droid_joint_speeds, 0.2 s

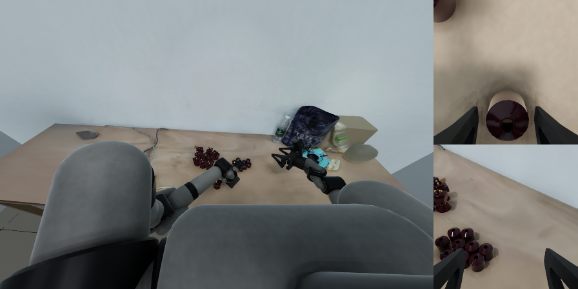R joints 30 38 22 -121 24 10 -45, 492 -258 191, 76 59 -28, 61 -79 -1, 63. L joints -6 15 -47 -95 10 64 -3, 423 -27 22, 23 -26 -94, -75 -66 0, 44. Torso joints 708. Base. Camera 62 60 702, 69 0 -72, 0 -100 0

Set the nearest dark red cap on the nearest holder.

[0.00, 0.00, 0.00, 0.00, 0.00, 0.00, 0.00, 0.29, -0.03, 0.00, -0.01, 0.02, -0.01, -0.04, -0.05, 0.76, 0.000, 0.000, 0.000, 0.00]
